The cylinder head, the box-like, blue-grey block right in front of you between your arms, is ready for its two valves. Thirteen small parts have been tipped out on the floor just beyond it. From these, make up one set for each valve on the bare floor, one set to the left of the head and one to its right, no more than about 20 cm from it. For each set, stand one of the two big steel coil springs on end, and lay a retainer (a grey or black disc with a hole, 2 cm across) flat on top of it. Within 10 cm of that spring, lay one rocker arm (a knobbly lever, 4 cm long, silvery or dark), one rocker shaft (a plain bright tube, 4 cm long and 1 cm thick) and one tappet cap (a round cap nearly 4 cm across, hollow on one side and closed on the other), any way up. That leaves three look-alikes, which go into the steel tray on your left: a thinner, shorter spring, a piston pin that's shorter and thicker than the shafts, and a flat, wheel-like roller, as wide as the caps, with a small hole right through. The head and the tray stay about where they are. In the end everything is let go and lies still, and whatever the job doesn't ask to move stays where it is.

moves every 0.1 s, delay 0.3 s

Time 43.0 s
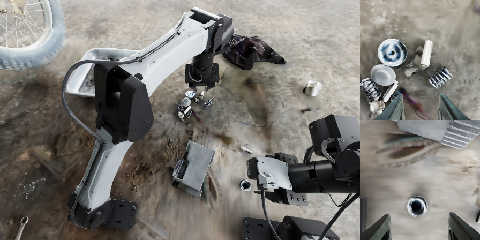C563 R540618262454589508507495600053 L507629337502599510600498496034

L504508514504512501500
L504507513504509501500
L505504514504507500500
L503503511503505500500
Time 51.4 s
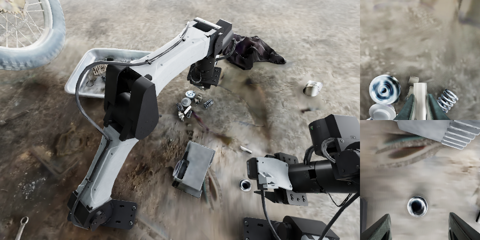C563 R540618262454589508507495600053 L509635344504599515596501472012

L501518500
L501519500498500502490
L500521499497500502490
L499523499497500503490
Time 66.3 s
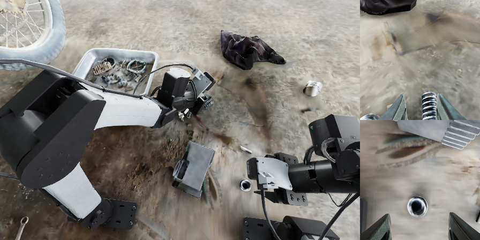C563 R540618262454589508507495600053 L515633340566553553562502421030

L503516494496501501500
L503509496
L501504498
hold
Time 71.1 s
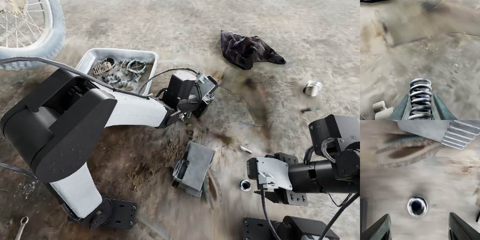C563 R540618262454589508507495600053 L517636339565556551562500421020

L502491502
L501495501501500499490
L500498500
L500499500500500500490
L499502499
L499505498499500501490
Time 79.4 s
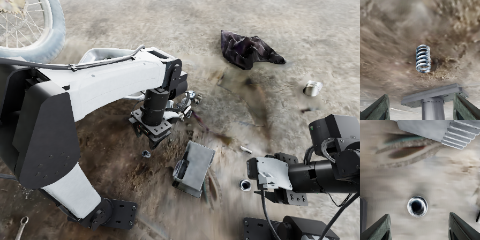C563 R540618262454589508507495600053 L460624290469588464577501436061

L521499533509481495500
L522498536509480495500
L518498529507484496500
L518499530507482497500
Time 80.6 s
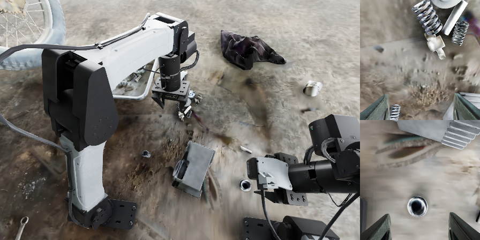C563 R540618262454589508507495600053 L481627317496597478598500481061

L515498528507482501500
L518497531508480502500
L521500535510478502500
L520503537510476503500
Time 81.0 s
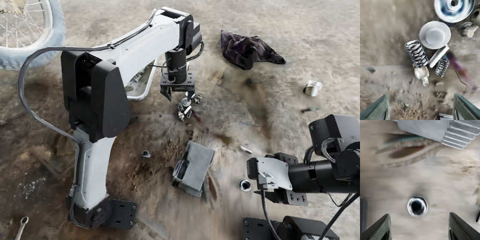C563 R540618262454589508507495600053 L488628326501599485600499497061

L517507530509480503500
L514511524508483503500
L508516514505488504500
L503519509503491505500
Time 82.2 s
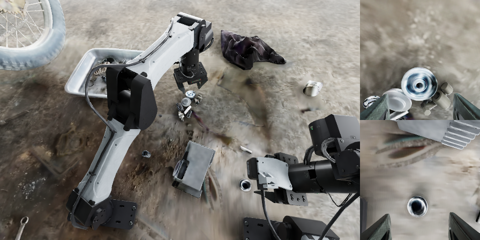C563 R540618262454589508507495600054 L499638343502600497595499531061

L500487500504500502500
L500488501504500501500
L500491501503500502500
L499493500502500502500
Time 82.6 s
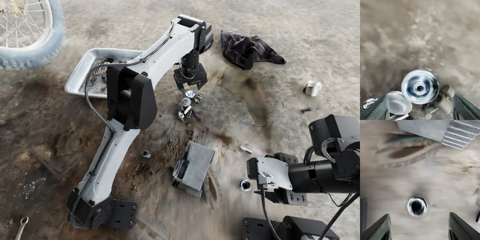C563 R540618262454589508507495600054 L499640343501600497595500531061

L500493501503500502500
L500493502503500502500
L499492501503500502500
L500493501503500502500
L500493501503500502500
L499493500502500502500
L500493501
L501493502
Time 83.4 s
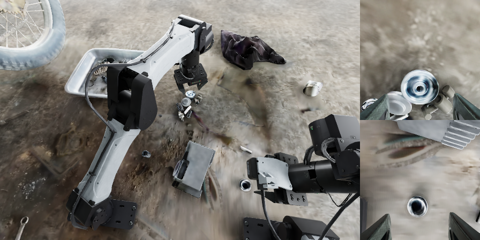C563 R540618262454589508507495600054 L499640343501600497595500531061

L501495503
hold
hold
hold
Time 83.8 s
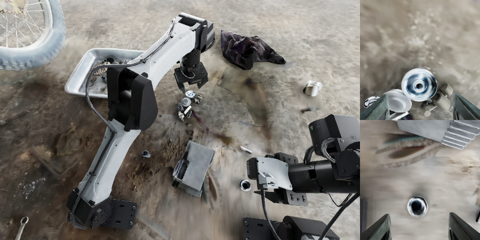C563 R540618262454589508507495600054 L499638343500600499595500531061

L501497501502506499488
L502495503504513498488
L501501501503512499494
L500502500503510499500
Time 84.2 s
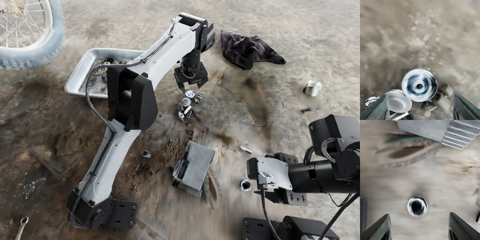C563 R540618262454589508507495600054 L499638343500600500595501531058

L500502499502506499500
L499501497500504500500
L499500497500503500500
L499501498500503500500
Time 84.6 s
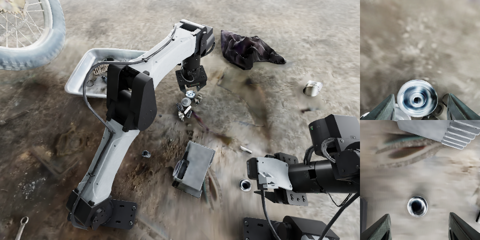C563 R540618262454589508507495600054 L499643344500600501597500524050

L499504498500503500500
L499501498500503500500
L498503497499503500500
L498504497499503501500
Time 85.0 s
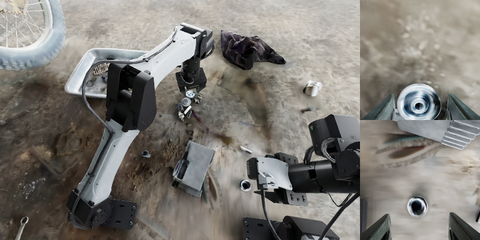C563 R540618262454589508507495600054 L499645344499600500597500523050

L498504497499503501500
L499504497
L499505497
L499505497
L498505497
L498505497
L498504497
L499501498
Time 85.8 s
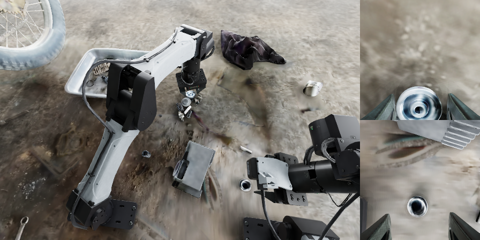C563 R540618262454589508507495600054 L499646344499600500597501522050

hold
L500498500
L500498500
L500497500
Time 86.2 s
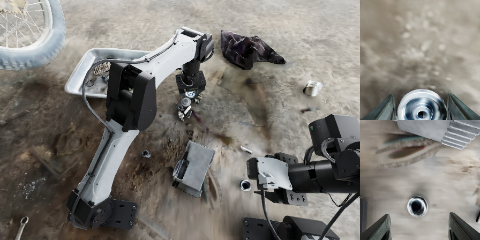C563 R540618262454589508507495600054 L498647343498600499598502521050

L500497500
L500497500
L501497500
L501497500
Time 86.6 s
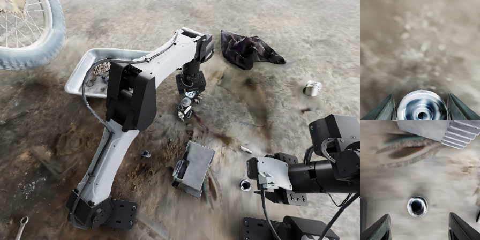C563 R540618262454589508507495600054 L498648343498600499598502520050

L501497500
L501497500
L500497500
L500497500
L500498501
L500498501
L501499501
L500499501
L501499501500499499480
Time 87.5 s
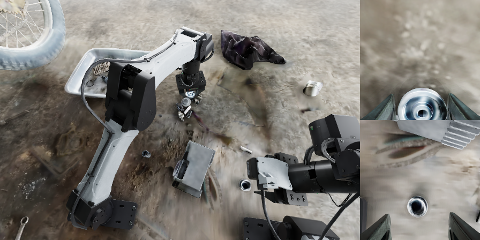C563 R540618262454589508507495600054 L498647343498600499598502520050

L501499501499499499480
L500499501499500500491
L502499502500500499491
L501503502500500499491
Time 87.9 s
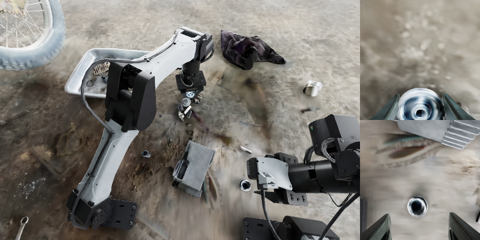C563 R540618262454589508507495600054 L498647343498600499598502520040

L501493501
L501481501500499499490
L502474503
L500477500
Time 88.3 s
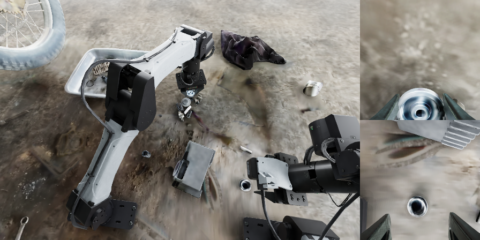C563 R540618262454589508507495600054 L498645343499600500598501520040

L499479499
L500484500
L500504500497500501490
L500522500496500502490
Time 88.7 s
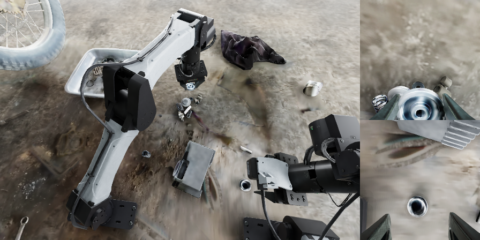C563 R540618262454589508507495600054 L499633343501600502598499520039

L498531498494500503490
L497528496493500503490
L497524495494499503490
L497519497495499503490
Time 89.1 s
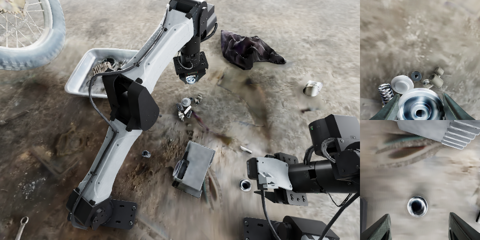C563 R540618262454589508507495600054 L499627344502600504598497520039

L497519497495500503490
L498518499496500502490
L498519499496500502490
L498519498496499502490
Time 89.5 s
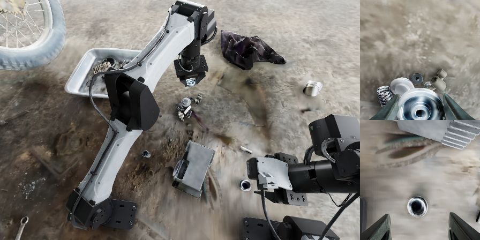C563 R540618262454589508507495600054 L499630343501600502598499520039

L498518498496499502490
L497519497495500503490
L497518497496500502490
L499514499497500501490
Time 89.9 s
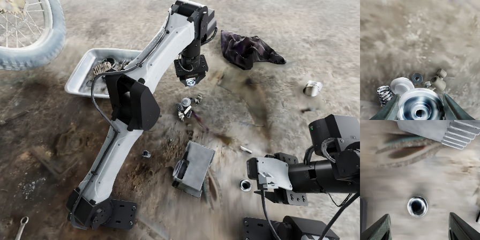C563 R540618262454589508507495600054 L499630343501600502598499520039

L499506499
hold
L500498501
L501498502
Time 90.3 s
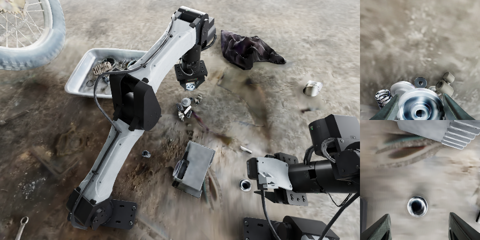C563 R540618262454589508507495600054 L498634342499600498598502520039

L500498500
L500498501
L500498500
L500498500
L500498500
hold
L500498500
L500497500
L500497500
L500497500
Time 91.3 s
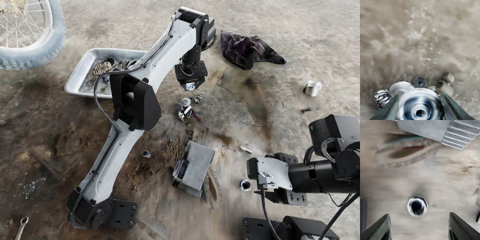C563 R540618262454589508507495600054 L498635342499600498598502520039

L500497500
L501495501
L501495501
L490480510505501498490
L478467518508502497490
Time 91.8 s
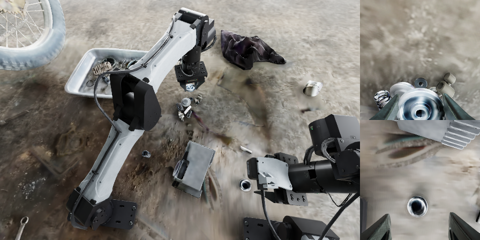C563 R540618262454589508507495600054 L498635342498600497598502520039

L465465520509504498490
L457467523509505499490
L455476519506506502490
L456486516505508504490
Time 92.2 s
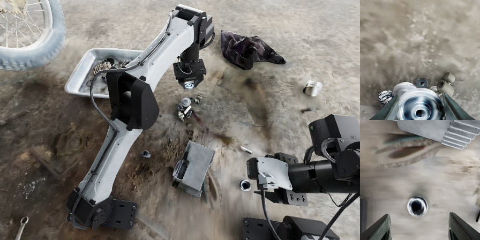C563 R540618262454589508507495600054 L496632344500600500598500518039

L457491515504509504490
L456489513504509504490
L454484513505509504490
L453482511506509504490
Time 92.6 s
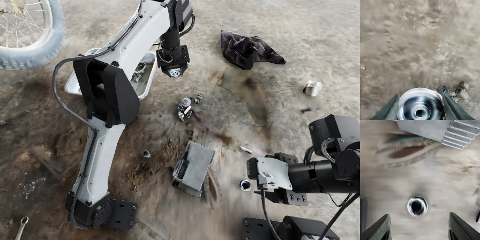C563 R540618262454589508507495600054 L483625351503600507599497514039

L454482508506509504490
L453483504506509504490
L453484500505509503490
L454485498504509503490
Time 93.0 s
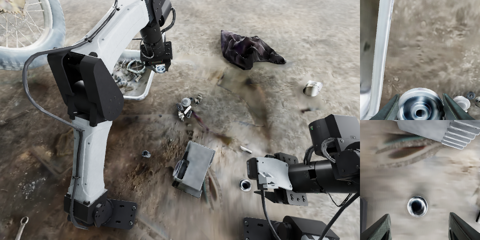C563 R540618262454589508507495600054 L469622356502599511600497507039

L454488497504509503490
L455491496505509502490
L456492494504509502490
L461505494503510502490
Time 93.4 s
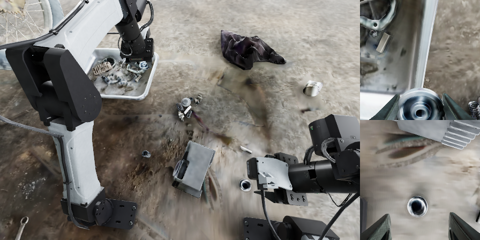C563 R540618262454589508507495600054 L455618357501599516600498500039

L467518496504510501490
L474526495502510501490
L484534493499509500490
L492536495499509500490
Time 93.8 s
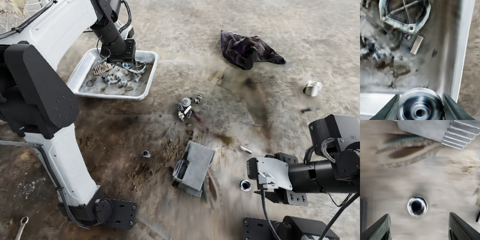C563 R540618262454589508507495600054 L440618357501597522600501494039

L497536495498508500490
L498531495498506499490
L498529496498504499490
L497530496498503499490
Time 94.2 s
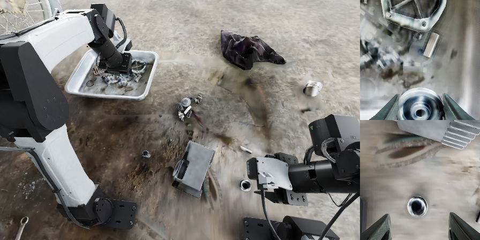C563 R540618262454589508507495600054 L435629357502597523599502485039

L497529495497502500490
L497528495496502500490
L497527495496501500490
L497527495496501499490
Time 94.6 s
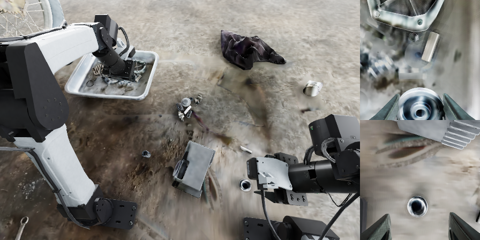C563 R540618262454589508507495600054 L435635357503597525598502481039

L497528493495501499490
L497528494494500499490
L497529494494500500490
L497530494495500500490
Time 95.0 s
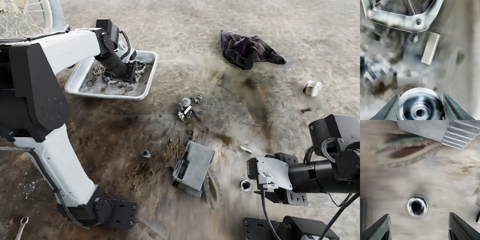C563 R540618262454589508507495600054 L435638358504596527598502479039

L497526494495500500490
L497523493494500500490
L497521494495500500490
L497521494495500500490
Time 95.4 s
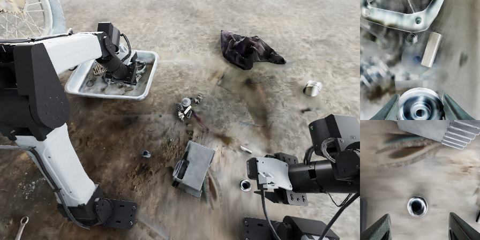C563 R540618262454589508507495600054 L435641358504596527598502479039

L497520494495500500490
L497520493495500500490
L497517494495499500490
L498510497497499499519
L499503499499500499519
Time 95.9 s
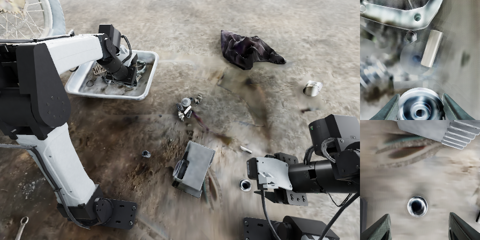C563 R540618262454589508507495600054 L435643357504597525598502479039

L500500500500500499512
hold
hold
hold
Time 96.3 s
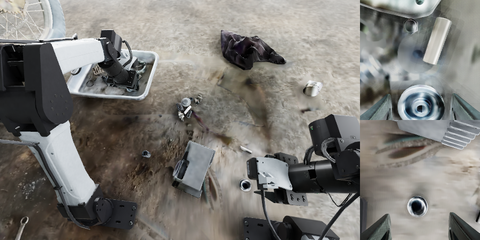C563 R540618262454589508507495600054 L434646356504597522598501479057

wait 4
L500475504504500500500
L500450508508500500500
L504427508508502500475
L504427515511502500475
L508416517513503500488
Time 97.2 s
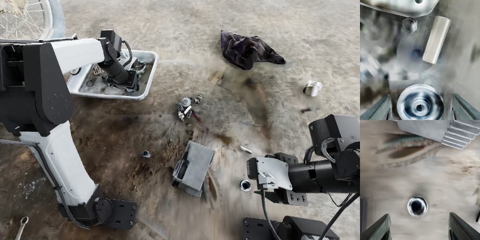C563 R540618262454589508507495600054 L434646354505598520598500479057

L523437509506505501500
L536454506502506501500
L538469508503506501500
L542484506502505501500
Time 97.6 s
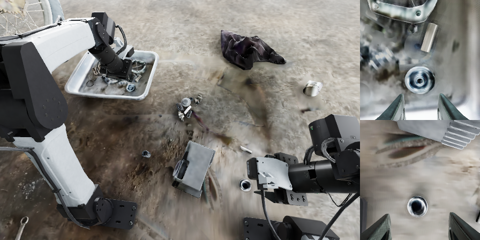C563 R540618262454589508507495600054 L434631355505598520598500478033

L541495504500503501500
L544498504500502501500
L547496503501502501500
L546495502501502502500
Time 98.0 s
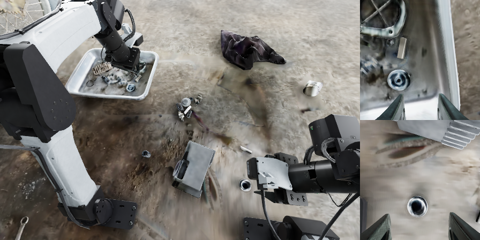C563 R540618262454589508507495600054 L446622356507598521595500470032

L545495502501501502500
L545496500501501502500
L545497496501501502500
L544497494502502502500
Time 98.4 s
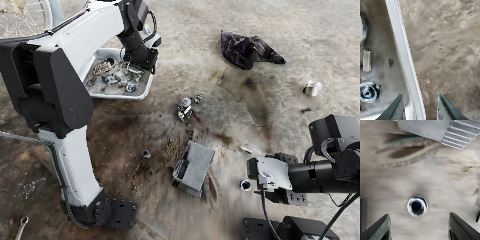C563 R540618262454589508507495600054 L461623356508598518593499464032

L544497492502502501500
L543497489501502501500
L542497487501501502500
L543497486501502502500
